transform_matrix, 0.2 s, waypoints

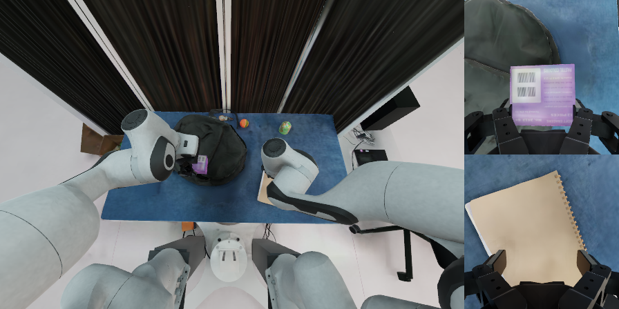R 383 -210 64, -5 -27 -96, -56 -79 25, 85. L 400 151 180, -1 -26 -97, -100 3 0, 58. Camera 187 1 848, 36 0 -93, 4 -100 1
right matrix: 0.830 -0.555 -0.049 0.383 -0.546 -0.793 -0.270 -0.210 0.111 0.252 -0.961 0.064; gripper: 0.085
left matrix: -0.030 -1.000 -0.009 0.400 -0.966 0.031 -0.257 0.151 0.257 0.001 -0.966 0.180; gripper: 0.058

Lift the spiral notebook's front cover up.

right matrix: 0.908 -0.413 -0.069 0.380 -0.416 -0.870 -0.263 -0.202 0.049 0.267 -0.962 0.059
left gripper: 0.018
